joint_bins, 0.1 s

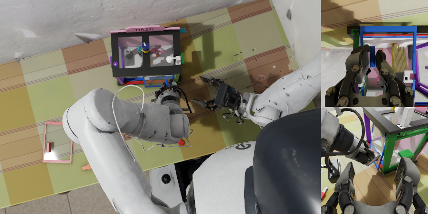R joints 8 -72 -70 -115 16 30 -67, 324 20 165, 54 83 -14, 84 -54 0, 80. L joints -12 -74 57 -115 106 -37 -50, 374 111 73, 62 -12 -77, 19 98 0, 10. Camera 209 171 1185, 8 -1 -100, -25 -97 -1

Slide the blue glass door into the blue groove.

128 128 128 128 128 128 128 169 128 128 128 128 127 127 128 0
